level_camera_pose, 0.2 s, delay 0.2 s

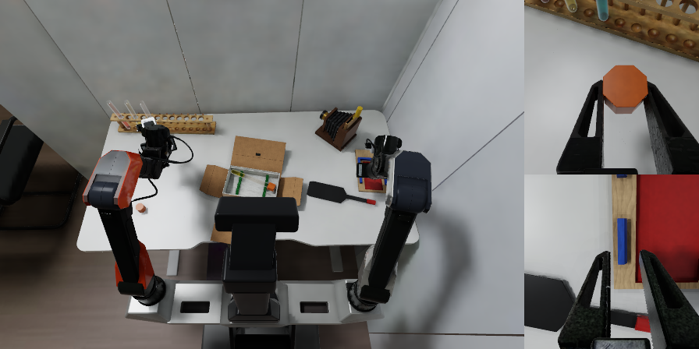R 364 916 503, 3 90 42, 100 0 -7, 19. L -376 846 602, -30 54 79, 94 3 34, 27. Camera 986, -1 88 48, 100 1 0
R591729376503590542600500493019 L406711400470554579594503534027

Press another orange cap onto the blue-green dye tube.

R591729376503590543600500493020 L406696423481550585598504519000
